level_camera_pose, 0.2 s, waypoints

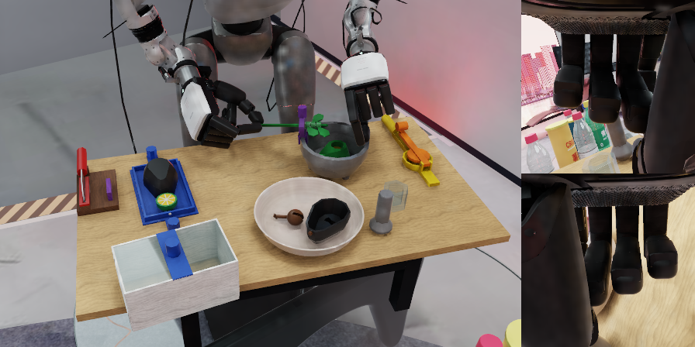R -4 613 933, 97 22 -6, -9 11 -99, 5, tips 5 104 211, -9 150 197, -14 78 131, -32 79 122, -51 87 115. L 197 611 888, -17 92 -36, 32 40 86, 21, tips -57 -101 196, -70 -166 185, -50 -79 119, -66 -78 108, -83 -83 96. Camera 874, 0 62 79, 100 0 0
R499653483597522494491511401005t500500500i500500500m500500500r500500500l500500500 L549653472483592464532540586021t500500500i500500500m500500500r500500500l500500500

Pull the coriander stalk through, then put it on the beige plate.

R492654483597523492489511401000 L550653472483592464532539586030t500499500i500501500
